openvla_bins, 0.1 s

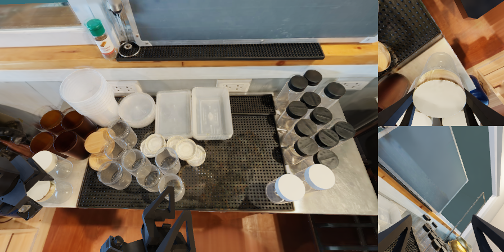R -23 143 345, 31 -95 -6, 41 19 -89, 81. L -379 156 471, 5 43 90, -59 74 -32, 59. Camera 576, -4 -45 -89

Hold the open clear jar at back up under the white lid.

128 128 128 128 128 128 209 128 128 130 128 128 128 116
